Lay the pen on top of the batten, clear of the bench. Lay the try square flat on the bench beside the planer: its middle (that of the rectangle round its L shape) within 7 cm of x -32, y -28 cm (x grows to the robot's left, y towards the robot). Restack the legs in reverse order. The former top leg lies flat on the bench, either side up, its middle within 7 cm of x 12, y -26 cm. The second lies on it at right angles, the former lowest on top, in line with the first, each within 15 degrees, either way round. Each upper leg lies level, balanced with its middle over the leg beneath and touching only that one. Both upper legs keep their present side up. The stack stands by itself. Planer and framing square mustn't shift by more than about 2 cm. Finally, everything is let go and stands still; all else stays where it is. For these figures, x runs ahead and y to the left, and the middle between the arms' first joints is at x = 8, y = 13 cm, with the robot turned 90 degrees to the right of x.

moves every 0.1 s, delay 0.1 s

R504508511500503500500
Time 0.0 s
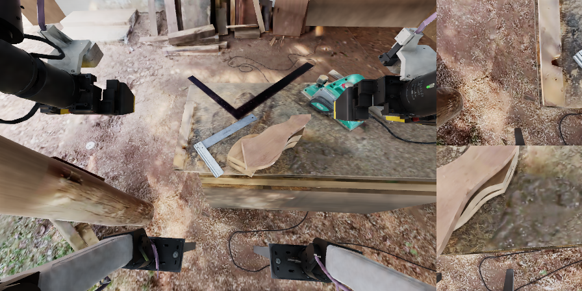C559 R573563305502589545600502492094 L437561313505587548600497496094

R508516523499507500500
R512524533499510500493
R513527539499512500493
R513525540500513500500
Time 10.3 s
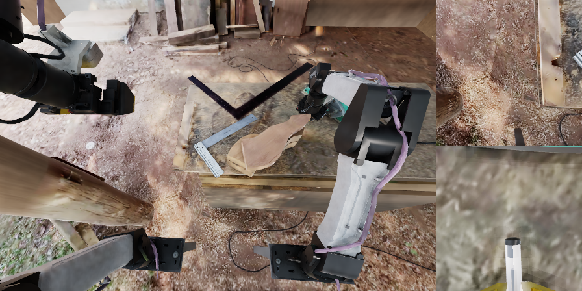C559 R595632366530592524563500422006 L437561313505587549600497496094

R473451527502489502495
R458470515499488503495
R448489502494488504495
R459498498493490504495
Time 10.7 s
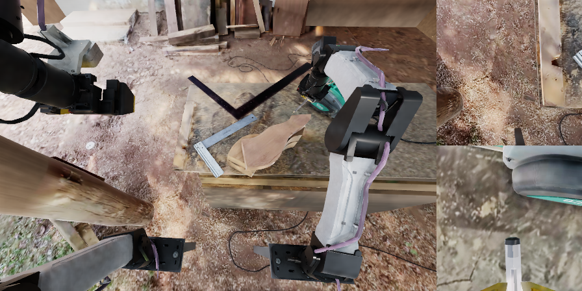C559 R589617377528590534569505428006 L437561313505587549600497496094

R462497497496493504495
R463494495498495503495
R458492495499495502495
R461490496500496502495
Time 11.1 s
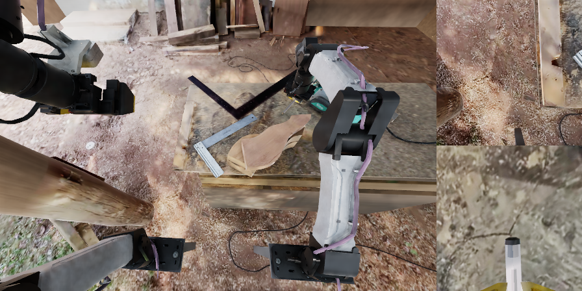C559 R577619378524592531574504433006 L437561313505587549600497496094

R459488495501496502495
R461488493502498502495
R459487491502498502495
R466479496505499502495
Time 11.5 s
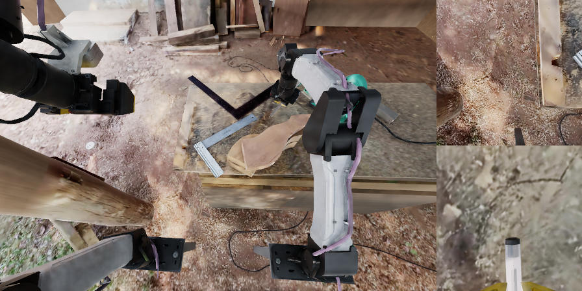C559 R563624376521594528578502437006 L437561313505587549600497496094

R464470499508498502495
R464467498509498502495
R460468496508498502495
R468470497508499501495
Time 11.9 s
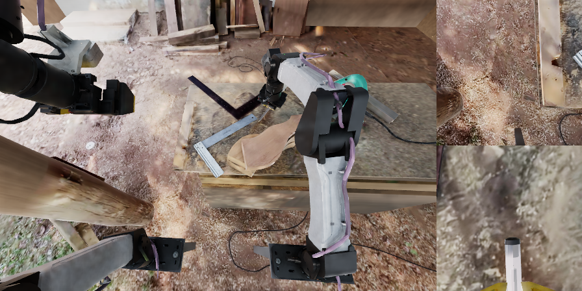C559 R551625374518594528580502440006 L437561313505587549600497496094

R466471496507498501495
R467473493506498501495
R468471493507498502495
R463470491507497502495
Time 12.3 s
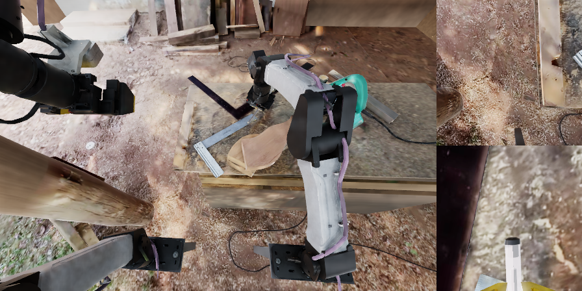C559 R539625372516594530582504443006 L437561313505587549600497496094

R460469490507496503495
R462469492507497503495
R462470490507496503495
R461471489507496503495
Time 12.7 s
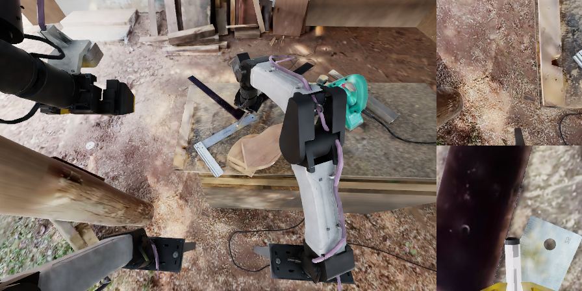C559 R526624369513594532585505448006 L437561313505587549600497496094

R465471488506496503495
R462469488507496503495
R462469487506496503495
R461469486506495504495
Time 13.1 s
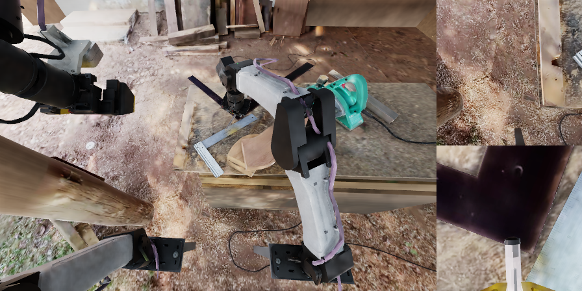C559 R514623365510594533588507454006 L437561313505587549600497496094

R460468484506495504495
R459467484506494504495
R459466483506494505495
R469466487506496505495
